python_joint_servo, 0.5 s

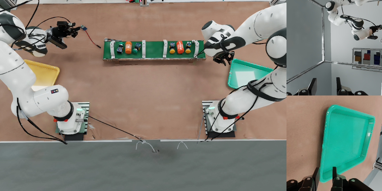R joints 15 4 -2 -146 -36 110 53, 316 -583 119, -34 -65 -68, -8 -70 71, 26. L joints 23 37 0 -116 -81 60 -118, 504 437 290, -1 -93 37, 1 -37 -93, 36. Camera -178 14 1068, 27 0 -96, -1 -100 -1
right.servo_j([0.257, 0.076, -0.028, -2.550, -0.623, 1.927, 0.917])
right.gripper.move(0.026)
left.servo_j([0.405, 0.644, 0.006, -2.031, -1.406, 1.039, -2.061])
left.gripper.move(0.036)

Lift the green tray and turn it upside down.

right.servo_j([0.255, 0.137, -0.045, -2.612, -0.761, 2.062, 1.145])
